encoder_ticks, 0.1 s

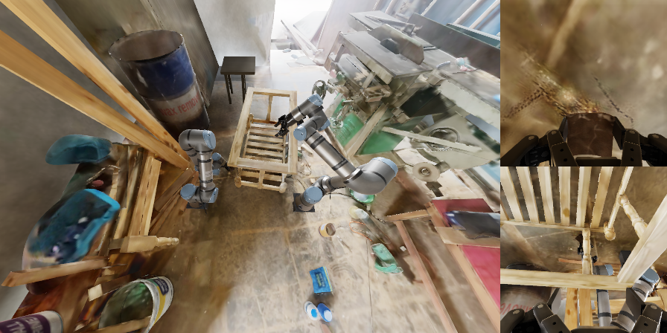R joints -50 -74 -96 -73 118 137, 362 -166 657, -1 61 -79, -100 0 1, 87. L joints -93 -128 -143 10 80 -134, 389 256 52, 15 -19 -97, 77 64 0, 62. Camera -329 -19 1390, 49 2 -87, 3 -100 -1
1482,1201,954,1215,3389,3603,87,988,591,427,2165,2956,521,62

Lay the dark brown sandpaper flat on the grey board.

1482,1201,954,1215,3389,3603,88,996,656,424,2100,2957,539,52
